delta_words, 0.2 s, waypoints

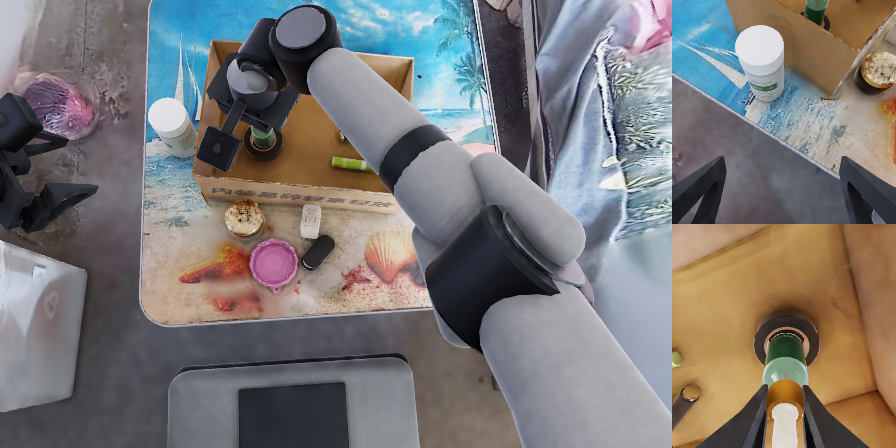R -71 646 308, -2 100 2, -90 -2 43, 21. L -288 587 213, 58 71 41, 58 0 -82, 71. Camera 737, 5 97 24, 100 -5 0

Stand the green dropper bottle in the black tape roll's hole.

R left 1 down 2 tipaway 0 close 12 L right 0 tipaway 0 open 1
